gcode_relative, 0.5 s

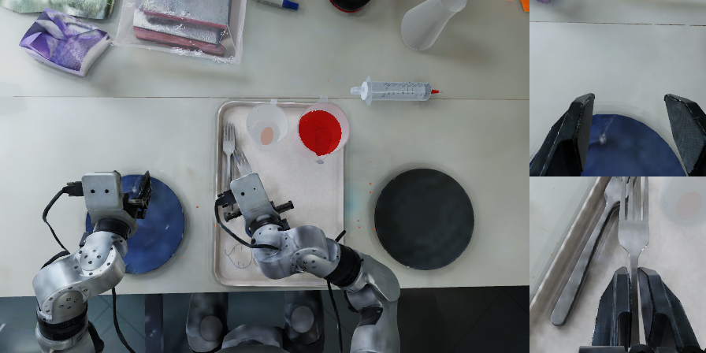R 317 -24 56, 63 16 -76, 32 -94 7, 5. L 346 188 108, 76 -6 -65, -7 -100 1, 49. Camera 301 -15 722, 5 -5 -100, -6 -100 5

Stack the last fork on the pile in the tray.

T1 G91 G1 X25.8 Y15.8 Z-4.6 A1.6 B2.9 C-10.9 S0.0
T2 G91 G1 X0.0 Y0.0 Z0.0 A0.0 B0.0 C0.0 S49.9
